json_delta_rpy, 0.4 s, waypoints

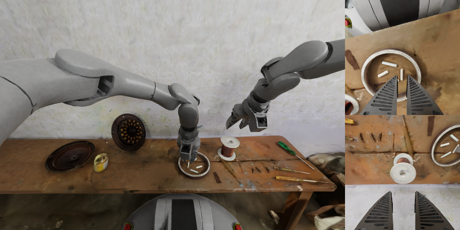R 437 -261 196, 50 1 -86, -3 100 0, 58. L 367 -35 37, 16 -4 -99, 22 98 0, 23. Base. Camera -126 27 595, 86 2 -51, 1 -100 -2

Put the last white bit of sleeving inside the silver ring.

{"right": {"position": {"x": 0.0, "y": -0.1, "z": -0.3}, "rotation": {"roll": 0.2, "pitch": 0.3, "yaw": 0.2}, "grip": 0.50}, "left": {"position": {"x": 0.0, "y": 0.0, "z": 70.0}, "rotation": {"roll": 0.5, "pitch": -0.4, "yaw": -0.6}, "grip": 0.50}, "base": {"forward": 0.0, "left": 0.0, "turn_left": -0.1}}
